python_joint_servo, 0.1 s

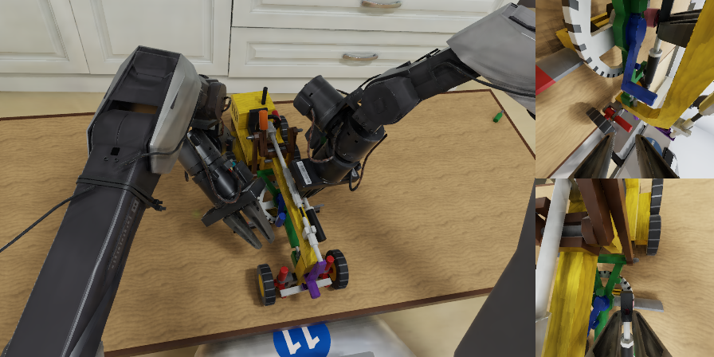R joints 42 127 -85 20 -7 26, 330 -31 386, 9 23 -97, 20 -96 -20, 12. L joints -25 147 -114 73 -43 13, 253 63 391, -69 -53 -49, -8 -62 78, 25. Camera -39 181 992, 54 -20 -81, -19 -97 12
right.servo_j([0.725, 2.222, -1.487, 0.346, -0.126, 0.458])
right.gripper.move(0.012)
left.servo_j([-0.430, 2.562, -1.998, 1.269, -0.758, 0.232])
left.gripper.move(0.025)

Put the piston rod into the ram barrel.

right.servo_j([0.729, 2.212, -1.476, 0.346, -0.133, 0.468])
right.gripper.move(0.000)
left.gripper.move(0.026)
